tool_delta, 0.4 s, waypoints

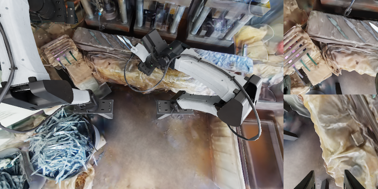R 30 567 316, -39 88 26, 55 0 83, 34. L -282 385 408, -2 87 50, 100 1 1, 98. Camera 1216, 5 96 29, 100 -5 0

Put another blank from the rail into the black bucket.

R463652475484500528499 L500500500
